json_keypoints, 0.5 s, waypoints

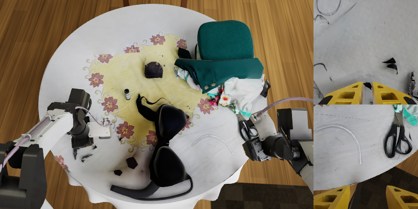R 286 -263 153, 36 18 -92, 43 -90 0, 38. L 314 290 27, 2 -1 -100, -97 -25 -2, 8. Camera 32 34 904, 45 1 -90, 5 -100 1
{"right": {"points": [242.2, -284.3, 263.1, 273.0, -236.8, 153.3, 298.4, -289.4, 153.2]}, "left": {"points": [311.6, 291.4, 146.8, 300.2, 286.9, 26.6, 327.5, 294.0, 27.0]}}

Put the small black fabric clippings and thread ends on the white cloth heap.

{"right": {"points": [242.1, -284.2, 263.1, 273.1, -236.8, 153.3, 298.5, -289.6, 153.3]}, "left": {"points": [310.9, 295.1, 133.5, 290.1, 289.2, 13.8, 328.9, 299.6, 13.3]}}
